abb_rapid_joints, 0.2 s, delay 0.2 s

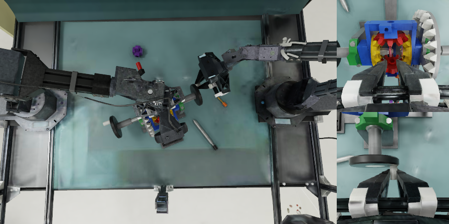R joints -25 -9 50 53 33 -88, 56 -136 91, -21 55 -81, 93 37 1, 12. L joints -6 23 -11 3 79 62, -33 8 139, 3 1 -100, -36 93 0, 17. Camera -161 -10 797, 16 -2 -99, -2 -100 2
T_ROB_R: MoveAbsJ [-24.9,-8.6,49.6,52.7,32.5,-87.6], vmax, fine, tool0;
T_ROB_R: g_MoveTo 11.9;
T_ROB_L: MoveAbsJ [-5.5,22.5,-11.1,2.7,79.0,62.0], vmax, fine, tool0;
T_ROB_L: g_MoveTo 17.1;

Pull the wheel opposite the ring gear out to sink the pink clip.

T_ROB_R: g_MoveTo 7.9;
T_ROB_L: MoveAbsJ [-5.7,21.3,-12.7,2.8,80.5,61.9], vmax, fine, tool0;
T_ROB_L: g_MoveTo 18.6;
